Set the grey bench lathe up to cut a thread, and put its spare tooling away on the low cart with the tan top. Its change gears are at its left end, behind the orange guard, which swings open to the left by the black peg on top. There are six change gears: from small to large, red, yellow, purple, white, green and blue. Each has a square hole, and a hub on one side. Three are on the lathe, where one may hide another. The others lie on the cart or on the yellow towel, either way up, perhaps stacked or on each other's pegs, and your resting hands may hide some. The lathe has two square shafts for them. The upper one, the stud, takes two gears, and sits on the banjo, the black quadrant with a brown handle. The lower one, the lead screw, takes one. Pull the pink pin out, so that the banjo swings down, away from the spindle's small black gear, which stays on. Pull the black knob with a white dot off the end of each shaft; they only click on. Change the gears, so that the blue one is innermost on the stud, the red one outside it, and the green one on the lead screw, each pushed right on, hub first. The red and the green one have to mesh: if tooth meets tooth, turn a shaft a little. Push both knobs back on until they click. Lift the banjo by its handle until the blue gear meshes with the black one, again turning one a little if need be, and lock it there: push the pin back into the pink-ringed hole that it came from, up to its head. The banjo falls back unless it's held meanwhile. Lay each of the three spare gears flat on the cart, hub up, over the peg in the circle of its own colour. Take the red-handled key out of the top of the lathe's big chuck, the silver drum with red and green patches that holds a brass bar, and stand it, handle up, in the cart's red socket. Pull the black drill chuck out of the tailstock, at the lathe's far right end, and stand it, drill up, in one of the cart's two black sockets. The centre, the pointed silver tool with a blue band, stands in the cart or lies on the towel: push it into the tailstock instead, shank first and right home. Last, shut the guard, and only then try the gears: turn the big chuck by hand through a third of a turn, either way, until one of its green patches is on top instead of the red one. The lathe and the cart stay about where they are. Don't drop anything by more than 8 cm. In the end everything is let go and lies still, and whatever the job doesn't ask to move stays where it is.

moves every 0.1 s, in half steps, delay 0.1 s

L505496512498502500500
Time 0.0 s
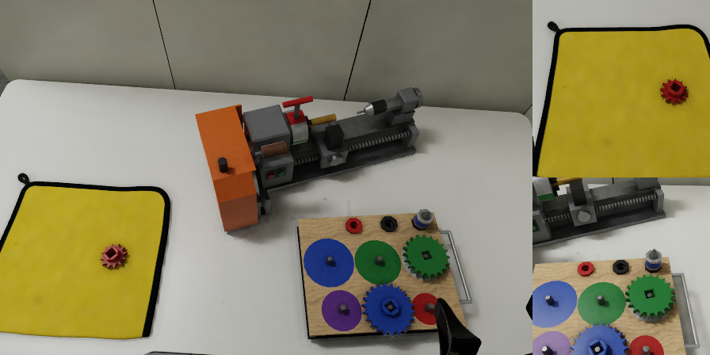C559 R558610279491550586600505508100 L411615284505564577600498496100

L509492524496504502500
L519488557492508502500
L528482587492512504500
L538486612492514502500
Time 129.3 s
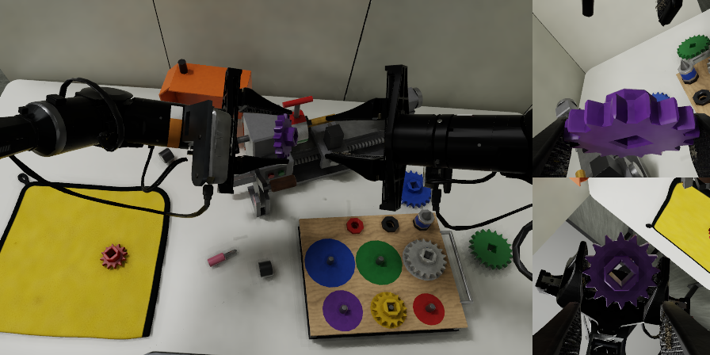C559 R519604328419544539501566425041 L508614334596526506493546412060

L504492494
L504492494
L502492494
L502492496
L502492496
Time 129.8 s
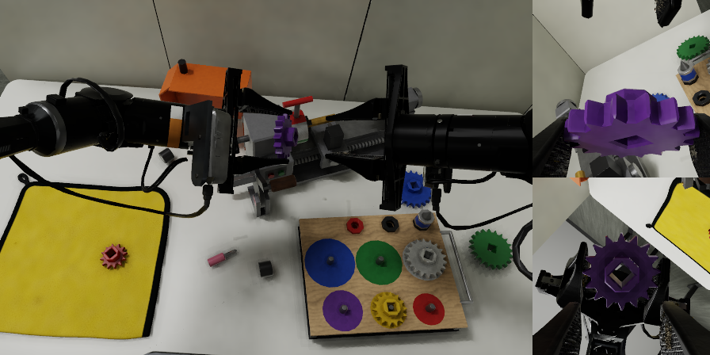C559 R519605328419544539501566425041 L508613333596526506493546412060

L502494498
L502494498
L502494498
R492504502 L502494498
R484508507 L502494498
R471516513 L502494498
R463520516 L502496498
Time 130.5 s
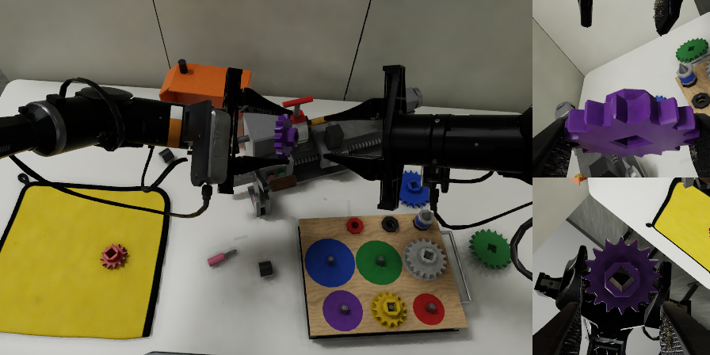C559 R518605329419544538500566425041 L508613333597525505493546412060

R463520516502500500500
R469518516
R475516513
R479514511
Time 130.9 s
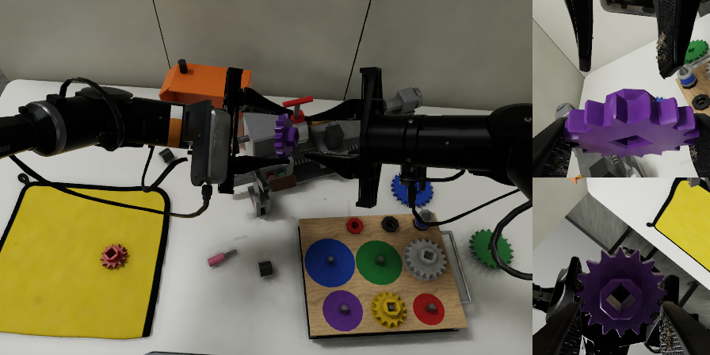C559 R512608331418544538501566425041 L509613333597525505493546412060

R481512511
R482510509
R488506507
R488506507
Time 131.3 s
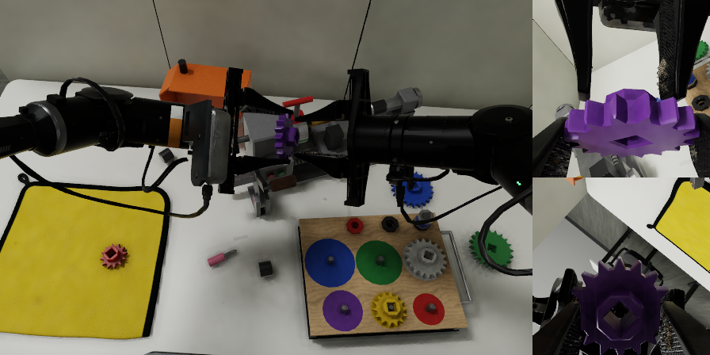C559 R510610332418544538501566425041 L509613333597525505493546412060

R486506509
R486506507
R490502504
R494500504
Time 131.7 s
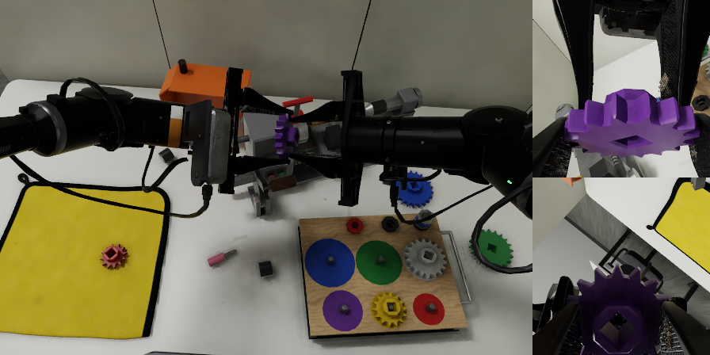C559 R508611333418544538501566425041 L509613333597524505493546412060

R496500504
R496500504
R496498502
R498498502
hold
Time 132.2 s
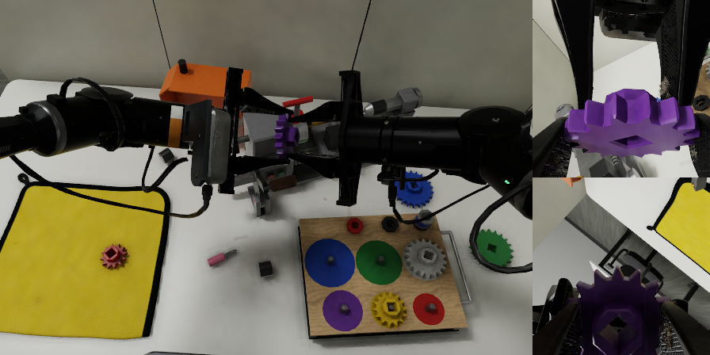C559 R508611333419544538501566425041 L509613333597524505493546412060

hold
hold
hold
hold
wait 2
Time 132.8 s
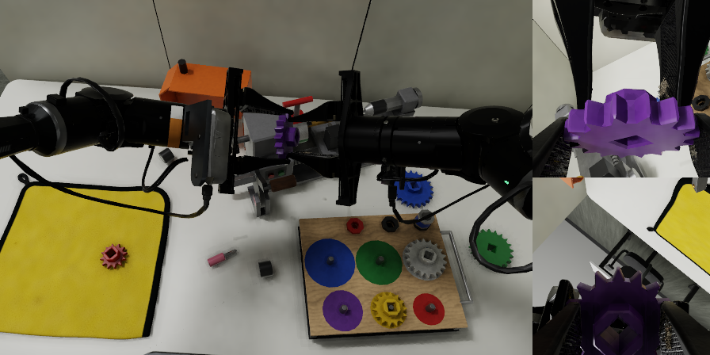C559 R508611333419544538501566425041 L509613333597524505493546412060

hold
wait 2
R500498500500500502460
R500498500500500502460
R500498500500500502475
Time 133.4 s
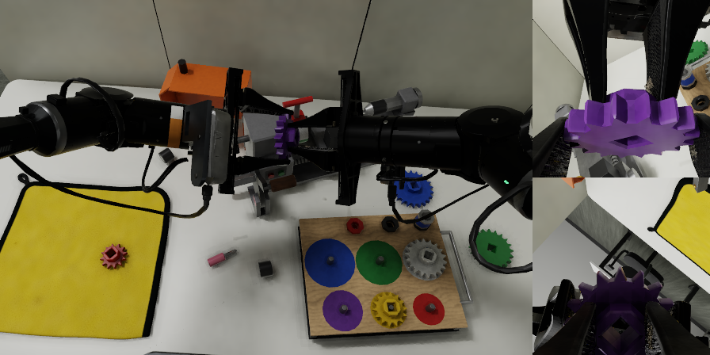C559 R508611333419544538501566425026 L509613333597525505493546412060

R500498500500500500476
R500498500500500500476
R500498500500500502476
R500498500
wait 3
L500500502500500500515
L500500500500500500515
L500500500500500500512
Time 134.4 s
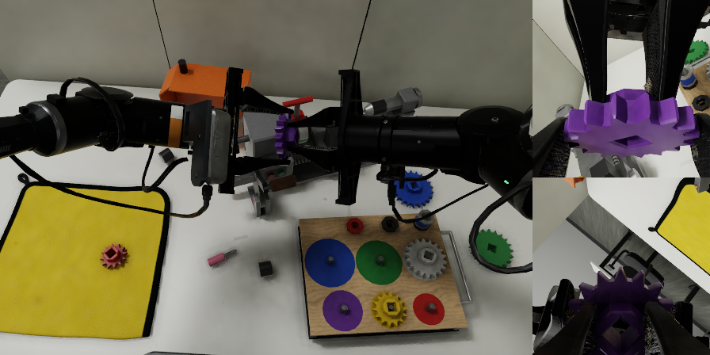C559 R507611334419544539500567426025 L509613333597524505493547412067

hold
R498504496
R498504496
R500502496
R504502496 L488498499
R506500494 L476496499
R513496489 L448490497
